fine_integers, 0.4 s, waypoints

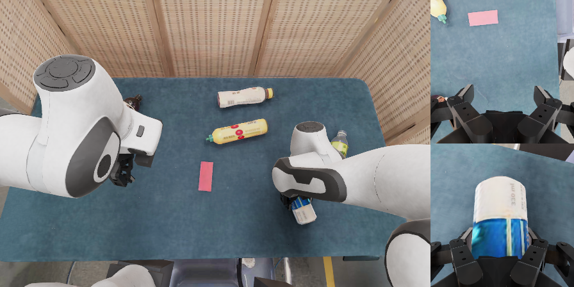R 348 -247 22, -45 -22 -87, -44 90 0, 66. L 325 244 313, -3 1 -100, -100 2 3, 85. Camera 170 36 888, 37 4 -93, 16 -99 2
34784,-24678,2197,5973,-25586,1529,6628,32484,24410,31324,21867,-22384,-379,8493

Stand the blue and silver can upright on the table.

34486,-24730,2637,6004,-25570,1538,2328,32483,24410,31323,21867,-22383,-379,8493
